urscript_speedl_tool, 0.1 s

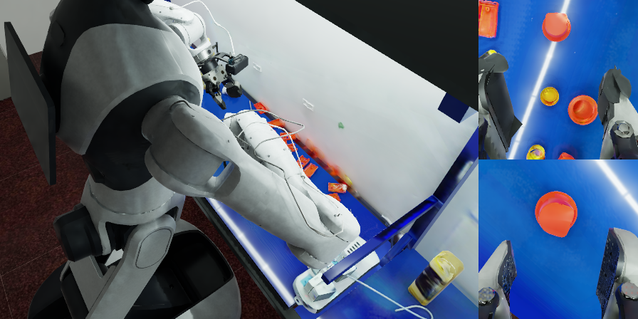R 24 859 716, 5 94 34, 99 0 -15, 59. L -30 771 916, 52 77 -38, -58 -1 -81, 57. Camera 941, 0 75 66, 100 0 0

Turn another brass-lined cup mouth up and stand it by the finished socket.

speedl(in_tool([0.004, -0.001, 0.018, 0.06, 0.02, -0.13]), a=5) # right
rq_move(131) # right
speedl(in_tool([0.000, 0.000, 0.000, 0.00, 0.00, 0.00]), a=5) # left
rq_move(133) # left
